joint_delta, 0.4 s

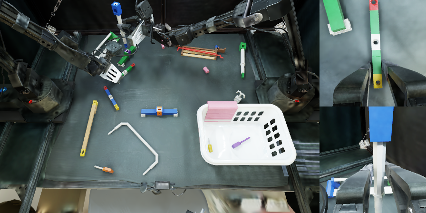R joints -21 37 -1 11 -37 -9, 263 168 179, 45 90 0, 89 -45 2, 14. L joints 12 -1 59 71 21 -106, 127 196 15, 41 -33 -85, -63 -78 0, 13. Camera -399 -5 674, 50 2 -87, 1 -100 -2

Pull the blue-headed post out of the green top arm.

R500500500500500500486 L500501501502497497513
